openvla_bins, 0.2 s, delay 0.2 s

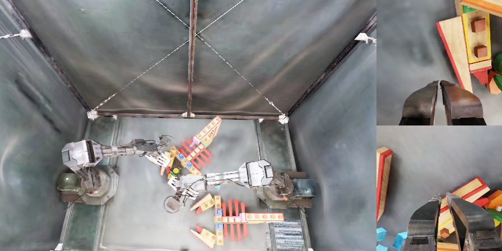R -26 337 1151, -3 44 90, -85 -49 21, 4. L -173 206 1216, -3 44 90, 86 47 -20, 2. Camera 1235, 2 -43 -90

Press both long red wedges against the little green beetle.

128 128 128 128 128 128 10 128 128 128 128 128 128 11
